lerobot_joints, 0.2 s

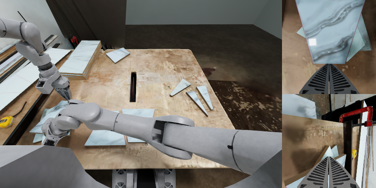R joints -41 21 -77 -66 -67 8 48, 113 489 67, 7 71 -70, 5 70 71, 0. L joints -36 54 140 -64 75 -63 11, 342 479 71, -2 0 -100, 8 100 -1, 0. Base. Head 0 48. Camera -107 24 635, 66 0 -75, 0 -100 0
{"right_j1.pos": -41.1, "right_j2.pos": 21.4, "right_j3.pos": -76.7, "right_j4.pos": -65.8, "right_j5.pos": -67.1, "right_j6.pos": 7.6, "right_j7.pos": 47.7, "right_grip.pos": 0, "left_j1.pos": -35.7, "left_j2.pos": 53.5, "left_j3.pos": 139.9, "left_j4.pos": -63.9, "left_j5.pos": 74.6, "left_j6.pos": -63.1, "left_j7.pos": 10.9, "left_grip.pos": 0, "forward.pos": 0.0, "left.pos": 0.0, "turn_left.pos": 0.0, "pan.pos": 0.0, "tilt.pos": 48.4}

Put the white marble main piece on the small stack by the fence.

{"right_j1.pos": -40.5, "right_j2.pos": 21.9, "right_j3.pos": -76.6, "right_j4.pos": -64.4, "right_j5.pos": -67.8, "right_j6.pos": 6.7, "right_j7.pos": 47.1, "right_grip.pos": 0, "left_j1.pos": -35.8, "left_j2.pos": 52.0, "left_j3.pos": 142.9, "left_j4.pos": -63.0, "left_j5.pos": 73.5, "left_j6.pos": -62.6, "left_j7.pos": 12.2, "left_grip.pos": 0, "forward.pos": -0.1, "left.pos": -0.2, "turn_left.pos": 0.0, "pan.pos": 0.0, "tilt.pos": 48.4}
